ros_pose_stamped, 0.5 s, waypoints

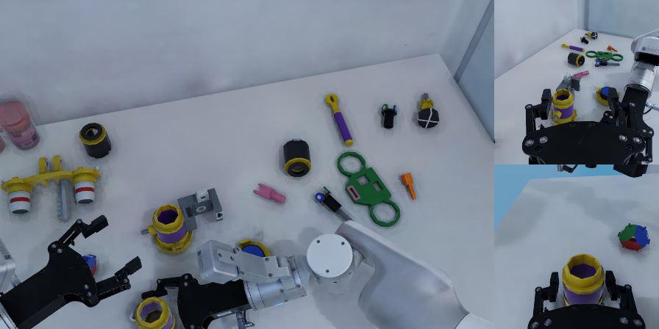R 430 77 33, 1 97 -26, 100 -1 0, 60. L 489 105 160, 49 -87 -8, -87 -49 1, 68. Camera 205 -3 744, 53 -12 -84, -21 -98 0
right_pose: {position: {x: 0.4302, y: 0.0766, z: 0.0326}, orientation: {x: -0.563, y: -0.558, z: -0.432, w: 0.431}}
right_gripper: {position: 0.0596}
left_pose: {position: {x: 0.4895, y: 0.1054, z: 0.1596}, orientation: {x: 0.638, y: -0.368, z: 0.582, w: 0.345}}
left_gripper: {position: 0.0683}

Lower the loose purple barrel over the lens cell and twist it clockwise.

right_pose: {position: {x: 0.4318, y: 0.0595, z: 0.0560}, orientation: {x: -0.585, y: -0.546, z: -0.431, w: 0.417}}
right_gripper: {position: 0.0615}
left_pose: {position: {x: 0.5203, y: 0.1056, z: 0.1596}, orientation: {x: 0.638, y: -0.368, z: 0.581, w: 0.345}}
left_gripper: {position: 0.0685}
